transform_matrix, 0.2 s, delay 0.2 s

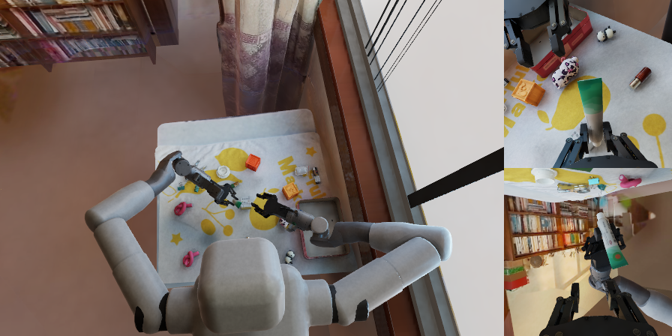R 347 -39 222, 50 81 -30, -85 52 0, 33. L 368 51 155, -38 -71 -59, -76 60 -23, 19. Camera 42 -12 1282, 38 -1 -92, -4 -100 0
right matrix: -0.158 -0.851 0.500 0.347 -0.251 0.525 0.813 -0.039 -0.955 0.003 -0.297 0.222; gripper: 0.033
left matrix: -0.523 -0.761 -0.384 0.368 -0.359 0.605 -0.711 0.051 0.773 -0.234 -0.590 0.155; gripper: 0.019

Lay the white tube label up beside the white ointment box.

right matrix: -0.124 -0.865 0.486 0.343 -0.249 0.502 0.828 -0.040 -0.960 -0.018 -0.278 0.214; gripper: 0.034
left matrix: -0.400 -0.843 -0.360 0.376 -0.382 0.510 -0.770 0.035 0.833 -0.170 -0.526 0.156; gripper: 0.000
